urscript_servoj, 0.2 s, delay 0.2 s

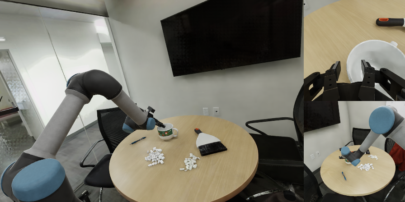R joints -177 -37 93 -182 -118 34, 767 54 88, 55 -44 -71, -64 -77 -2, 42. Camera -92 -518 559, 79 56 -25, 52 -83 -23
servoj([-3.0952, -0.6463, 1.6217, -3.1841, -2.0553, 0.5893])
rq_move(130)

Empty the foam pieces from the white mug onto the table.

servoj([-3.0442, -0.7787, 1.7264, -3.1339, -2.0852, 0.6363])
rq_move(46)
